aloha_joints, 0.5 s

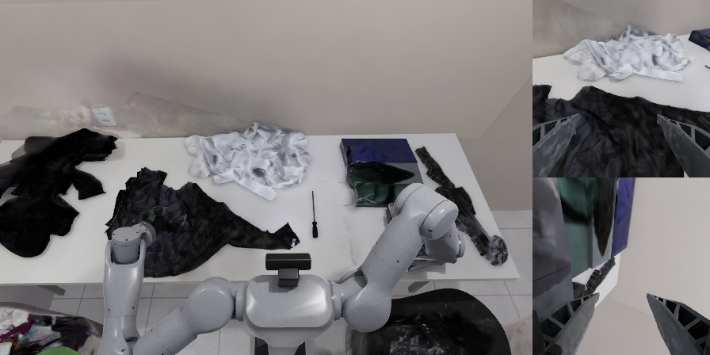R joints -124 66 34 -115 48 -19 -60, 395 -550 223, 90 -24 -36, 40 10 91, 50. L joints 151 -37 -160 -120 -57 41 -38, 353 395 206, 76 -32 -57, -38 -92 1, 83. Camera -200 39 1247, 56 1 -83, -1 -100 -2
[2.640, -0.642, -2.791, -2.088, -0.992, 0.717, -0.659, 1.00, -2.173, 1.155, 0.601, -2.014, 0.839, -0.337, -1.055, 0.60]

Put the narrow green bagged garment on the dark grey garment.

[2.640, -0.642, -2.791, -2.088, -0.992, 0.717, -0.659, 1.00, -2.329, 1.140, 1.035, -1.897, 1.342, -0.129, -1.058, 0.61]
